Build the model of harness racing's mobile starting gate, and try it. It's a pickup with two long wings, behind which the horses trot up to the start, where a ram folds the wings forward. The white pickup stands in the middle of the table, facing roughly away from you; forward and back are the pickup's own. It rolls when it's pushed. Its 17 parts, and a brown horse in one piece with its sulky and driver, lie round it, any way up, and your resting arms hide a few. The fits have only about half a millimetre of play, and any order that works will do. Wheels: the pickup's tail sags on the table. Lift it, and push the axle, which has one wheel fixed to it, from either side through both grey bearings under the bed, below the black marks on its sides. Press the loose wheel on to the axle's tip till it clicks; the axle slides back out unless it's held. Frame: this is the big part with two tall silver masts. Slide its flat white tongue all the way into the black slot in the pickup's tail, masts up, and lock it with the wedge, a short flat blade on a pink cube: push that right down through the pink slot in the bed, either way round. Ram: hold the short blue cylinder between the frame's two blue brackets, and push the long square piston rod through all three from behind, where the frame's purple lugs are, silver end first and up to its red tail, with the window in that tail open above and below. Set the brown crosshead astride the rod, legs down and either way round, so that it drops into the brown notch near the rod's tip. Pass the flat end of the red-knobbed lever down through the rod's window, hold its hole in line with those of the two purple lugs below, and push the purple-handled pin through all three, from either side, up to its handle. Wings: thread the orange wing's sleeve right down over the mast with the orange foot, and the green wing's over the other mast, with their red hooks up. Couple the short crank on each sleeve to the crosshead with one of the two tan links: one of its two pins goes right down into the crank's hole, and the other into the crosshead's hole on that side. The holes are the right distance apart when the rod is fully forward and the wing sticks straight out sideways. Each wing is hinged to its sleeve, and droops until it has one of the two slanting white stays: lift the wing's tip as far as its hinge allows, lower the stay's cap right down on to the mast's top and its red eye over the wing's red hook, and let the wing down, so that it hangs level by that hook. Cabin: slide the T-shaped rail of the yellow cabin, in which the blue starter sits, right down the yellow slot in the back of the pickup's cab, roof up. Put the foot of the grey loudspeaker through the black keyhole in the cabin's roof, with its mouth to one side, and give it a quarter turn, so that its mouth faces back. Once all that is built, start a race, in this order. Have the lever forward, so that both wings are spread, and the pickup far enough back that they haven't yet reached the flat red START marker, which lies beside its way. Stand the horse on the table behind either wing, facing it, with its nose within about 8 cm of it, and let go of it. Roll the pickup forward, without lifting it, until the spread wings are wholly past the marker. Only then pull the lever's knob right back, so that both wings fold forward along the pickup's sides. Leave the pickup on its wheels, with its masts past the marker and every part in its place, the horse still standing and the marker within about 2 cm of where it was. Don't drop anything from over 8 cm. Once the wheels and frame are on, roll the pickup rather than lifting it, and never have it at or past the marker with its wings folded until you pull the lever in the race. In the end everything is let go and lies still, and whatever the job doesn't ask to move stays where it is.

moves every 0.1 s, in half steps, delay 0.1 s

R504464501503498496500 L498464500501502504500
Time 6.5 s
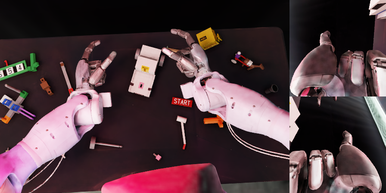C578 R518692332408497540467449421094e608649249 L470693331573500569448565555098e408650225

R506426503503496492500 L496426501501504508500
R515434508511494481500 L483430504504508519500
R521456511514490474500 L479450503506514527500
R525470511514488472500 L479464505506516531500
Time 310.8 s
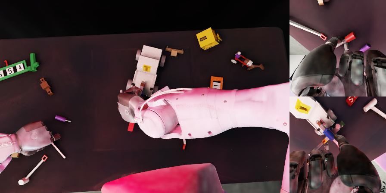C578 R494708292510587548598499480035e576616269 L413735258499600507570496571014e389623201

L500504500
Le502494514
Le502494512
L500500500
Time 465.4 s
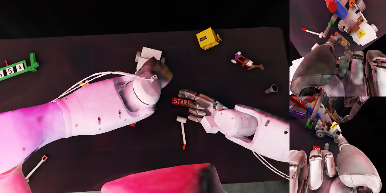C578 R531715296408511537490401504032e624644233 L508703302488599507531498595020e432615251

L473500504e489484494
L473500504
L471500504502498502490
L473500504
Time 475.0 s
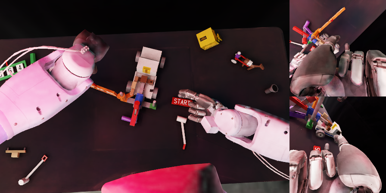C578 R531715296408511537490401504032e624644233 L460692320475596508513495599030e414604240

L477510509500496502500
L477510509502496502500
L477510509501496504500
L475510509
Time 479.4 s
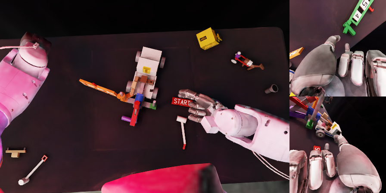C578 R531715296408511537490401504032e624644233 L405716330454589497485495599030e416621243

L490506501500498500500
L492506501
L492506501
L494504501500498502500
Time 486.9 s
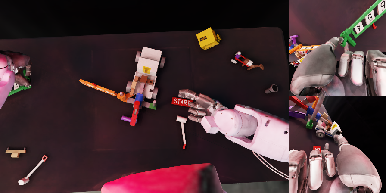C578 R531715296408511537490401504032e624644233 L402708308490596473466522591009e402614228

L504488486497494492493
L509484481495494489493
L507482479493494489493
L509484479493494489493
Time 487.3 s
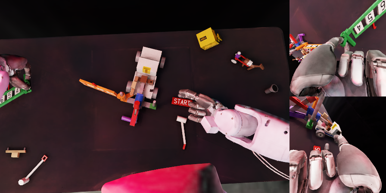C578 R531715296408511537490401504032e624644233 L403705304498595469464528589009e400613225

L509484479496494487493
L506488487497496492493
L506488487497494494493
L509486481495494489493
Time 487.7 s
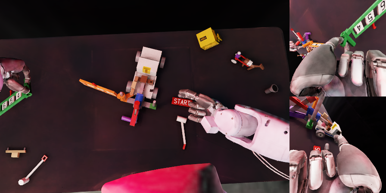C578 R531715296408511537490401504032e624644233 L405702301506594466463534587009e398612222

L507484479493494489493
L509482479493494489493
L509482481496492487493
L506490487497494492493
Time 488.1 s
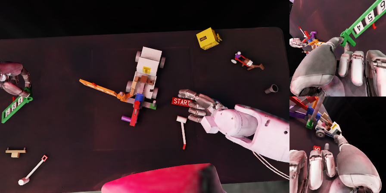C578 R531715296408511537490401504032e624644233 L407698296516591463462540583009e396611219

L506490487495496493493
L508486483493494489493
L511484481496494487493
L511482479496494487493
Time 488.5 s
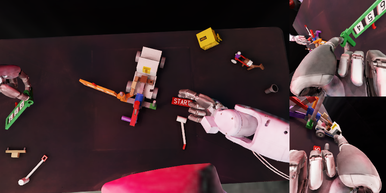C578 R531715296408511537490401504032e624644233 L409696293524589460462546580009e394611216

L511482479493492489493
R493494491502500502500 L508486483495494489493
R486488484503500506500 L508488487495494489493
R486486482501500506500 L510488487495494491493
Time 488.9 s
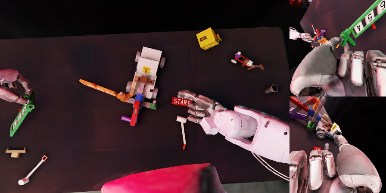C578 R530714295408509537491400503032e624644232 L411692289534585459463552577009e393611212

R486484484501498506500 L510488487495496491493
R486484484501498506500 L510488485495494489493
R484484482503500506500 L510488487495494489493
R490488487 L505492491497496494493
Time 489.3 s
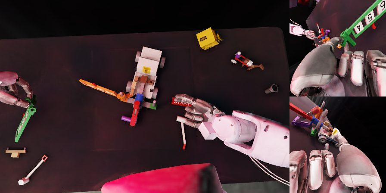C578 R527711291407504536496400501032e625644231 L413690286542580457464558573009e392611210

R489488488501500506500 L507490491497496494493
R486486486501498508500 L510488489497496492493e499490494
R484484484501498506500 L510488487495496491493e499488494
R486484484501500506500 L510488489495494491493
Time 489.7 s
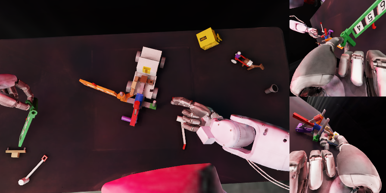C578 R524708288407499536501400500032e625644231 L415687284547577457465562571009e391610208

R486484484501500506500 L510490487495494491493
R484484482503500506500 L510490487497496490493
R488488486501500506500 L507492491497496494493
R487488488501498506500 L507492493497496494493
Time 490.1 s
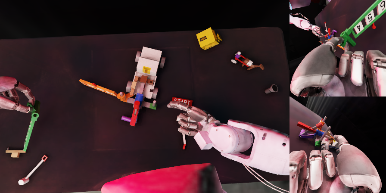C578 R521704284407495536505400499032e625645230 L417685282554572456467566567009e391610206

R486486486501498506500 L509490491495496491493
R484484484503498506500 L510488489495494489493
R482484483503500508500 L510490489495494489493
R482484483501500508500 L510490487495496491493e499490492
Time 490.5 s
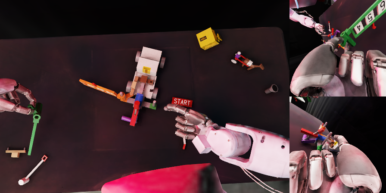C578 R518701281407490535510401497032e625645230 L419683280560567457469570564009e390610204

R484484484501498508500 L510490487497496492493e499490492
R487488488 L509490495499496492493
R485488490501500504500 L507492495497496492493
R481486489503500506500 L509490493495496491493
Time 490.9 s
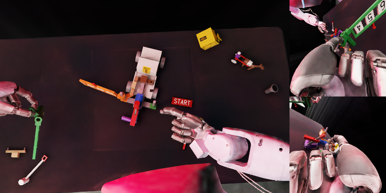C578 R515698278407485534515401497032e625646230 L421681278566562457472573562009e390610202

R482484487503498508500 L511492491495494491493
R482484485503498508500 L511492491497494492493
R480484487503500508500 L509490491497494490493
R480484487501498508500 L509490491495496489493
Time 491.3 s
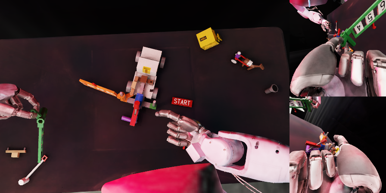C578 R511695276408479533521402495032e624648230 L423679277572556458474577559009e389610201

R485488490501498506500 L507494495497498494493e502492500
R485488492501500506500 L507494495497496494493
R479484491503498508500 L511490495497494492493
R477484493503498510500 L511492493495494489493
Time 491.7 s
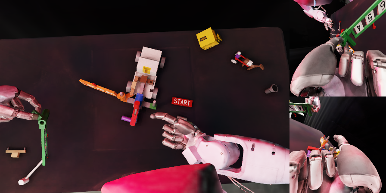C578 R507692273409474532526404494032e623649231 L425677275576550459477580556009e389610199

R479484493503500510500 L511492495497496490493
R479484493503500508500 L509492493497496492493
R479484493503498508500 L511492493495496489493
R483486494501498506500 L509494495497496492493
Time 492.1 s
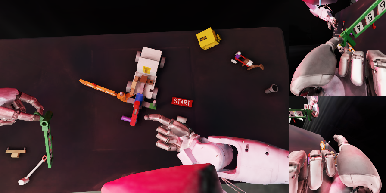C578 R503689272411467531533406492032e621652232 L427675274581543461482583553009e389610198

R482488498501498506500 L507496495497496494493
R480486499503500508500 L504496497497496494493e500492500
R478484499503500510500 L506496497499498494493e502492502
R476484499503498510500 L508494499499498494493
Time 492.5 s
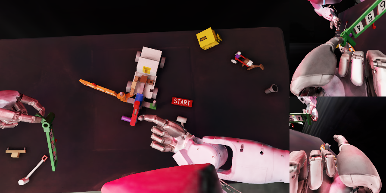C578 R499686271413461529538408491032e618654234 L429674273585538462485585551009e389610197

R476484499503498508500 L508494497497496494493
R476482499503498508500 L506496497497496494493
R484486500503500508500 L504496499
R484488502503500508500 L510496497497494490493
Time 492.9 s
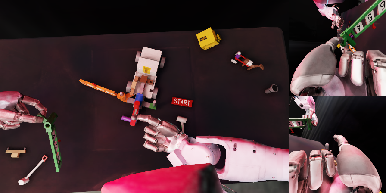C578 R494683271415455528544411490032e615657236 L430673273587534464487586549009e389610196

R477488505503498508500 L515494496496492483493
R479486505503498508500 L515494494496492485493
R479488505503498508500 L521494497495490479493
R477490507503498508500 L522496499494486473493
